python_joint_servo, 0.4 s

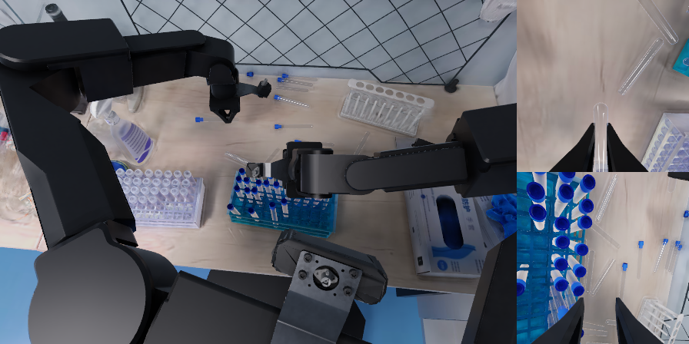R joints -92 11 105 -121 -56 -9 69, 433 78 157, 39 32 -86, 84 27 48, 29. L joints 95 -49 -114 87 91 -31 -73, 540 276 106, -13 -1 -99, -91 -39 12, 10. Torso joints 120. Base. Camera 160 35 722, 39 17 -91, 33 -94 -4
right.servo_j([-1.601, 0.189, 1.834, -2.110, -0.983, -0.151, 1.203])
right.gripper.move(0.029)
left.servo_j([1.654, -0.856, -1.993, 1.525, 1.581, -0.535, -1.275])
left.gripper.move(0.010)
torso.move(0.120)
base.move(0.000, 0.000, 0.000)

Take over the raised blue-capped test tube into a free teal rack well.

right.servo_j([-1.647, 0.137, 1.883, -2.088, -0.878, -0.157, 1.244])
right.gripper.move(0.030)
left.servo_j([1.655, -0.753, -1.985, 1.519, 1.685, -0.334, -1.319])
left.gripper.move(0.000)
